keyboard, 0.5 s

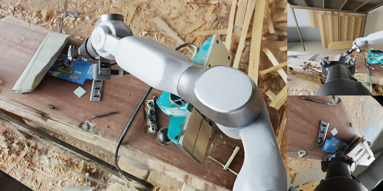R -225 899 577, -54 78 32, -84 -46 -29, 18. L -383 683 263, 16 25 95, 99 0 -17, 90. Camera 941, 0 90 44, 100 0 0

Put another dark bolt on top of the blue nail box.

R> d5 r16 s2 x1
